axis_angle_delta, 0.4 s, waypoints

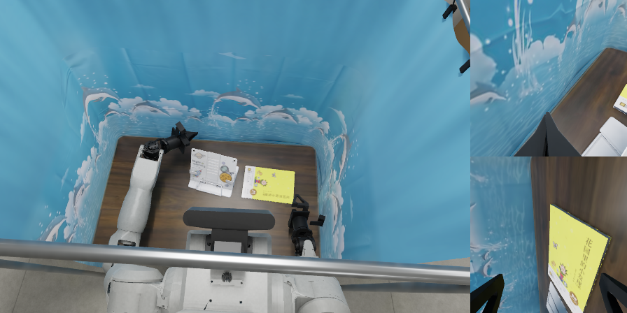R 367 -265 107, 89 3 -46, -46 2 -89, 89. L 637 184 203, 58 -75 -31, -80 -60 -2, 0. Camera 22 -13 1310, 42 1 -91, 4 -100 1

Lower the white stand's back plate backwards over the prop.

right position: 0.0 0.0 0.0; gripper: 9.0
left position: -4.4 -5.1 0.2; rotation: -0.46 -0.09 0.88 4.5
